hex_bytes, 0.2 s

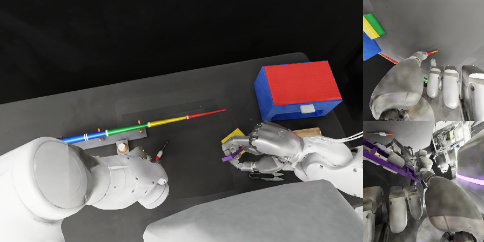R 114 638 176, -82 54 -19, 42 36 -83, 7, tips -36 -87 192, -35 -99 191, -19 -77 100, 0 -79 94, 19 -84 81. L -89 833 218, 34 93 12, -85 25 46, 18, tips -41 84 194, -39 108 194, -17 76 101, 2 78 95, 22 81 85. Camera 875, 0 92 39, 100 0 0

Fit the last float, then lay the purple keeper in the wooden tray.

8078037F180A808812FFF8008008008008008008008008008008008008008008007EA8047FB7FE7F5805C75800800800800800800800800800800800800800800800
